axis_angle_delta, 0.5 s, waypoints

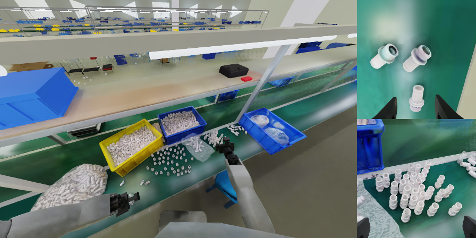R 600 -311 228, 89 -9 -44, -1 -99 17, 89. L 204 417 74, 5 8 -100, -91 -41 -8, 36. Base. Camera 157 61 980, 69 0 -72, 1 -100 1

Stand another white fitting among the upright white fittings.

right position: 0.0 0.0 0.0; rotation: 0.48 0.88 -0.04 0.1
left position: -2.3 3.6 -1.3; rotation: 0.75 0.60 -0.29 16.4; gripper: 3.7
base: 0.0 0.0 0.0
